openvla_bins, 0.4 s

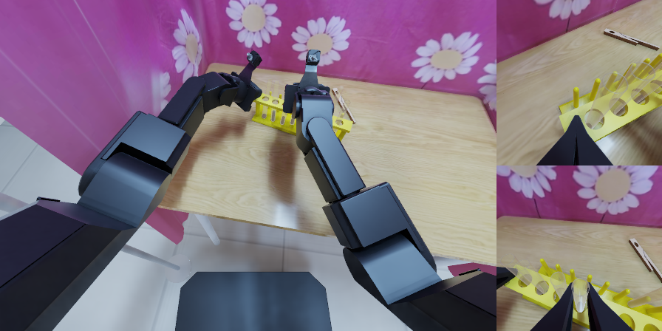R 141 -199 600, 5 -50 87, 100 6 -3, 14. L 31 -216 666, 63 -17 76, 64 67 -38, 0. Base. Camera 566, 0 -50 -86

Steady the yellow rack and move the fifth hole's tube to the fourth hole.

129 133 136 128 129 128 0 128 128 128 128 128 128 0 128 128 128
